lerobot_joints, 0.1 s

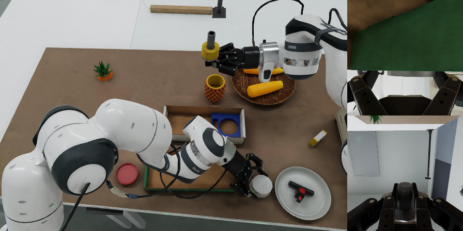R joints 5 26 5 -96 88 100 59, 628 -4 285, -5 100 -8, -100 -5 1, 25. L joints -20 32 -38 -118 -73 142 -49, 276 -209 31, -41 -75 -52, 88 -47 -3, 88. Camera -4 16 949, 52 10 -85, 10 -99 -6
{"right_j1.pos": 5.4, "right_j2.pos": 25.6, "right_j3.pos": 5.1, "right_j4.pos": -96.5, "right_j5.pos": 88.1, "right_j6.pos": 99.7, "right_j7.pos": 59.2, "right_grip.pos": 29, "left_j1.pos": -20.1, "left_j2.pos": 32.4, "left_j3.pos": -37.6, "left_j4.pos": -118.0, "left_j5.pos": -73.5, "left_j6.pos": 142.1, "left_j7.pos": -48.5, "left_grip.pos": 100}

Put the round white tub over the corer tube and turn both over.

{"right_j1.pos": 5.4, "right_j2.pos": 25.6, "right_j3.pos": 5.1, "right_j4.pos": -96.5, "right_j5.pos": 88.1, "right_j6.pos": 99.7, "right_j7.pos": 59.2, "right_grip.pos": 0, "left_j1.pos": -20.8, "left_j2.pos": 33.8, "left_j3.pos": -37.5, "left_j4.pos": -116.7, "left_j5.pos": -74.1, "left_j6.pos": 143.8, "left_j7.pos": -46.7, "left_grip.pos": 99}
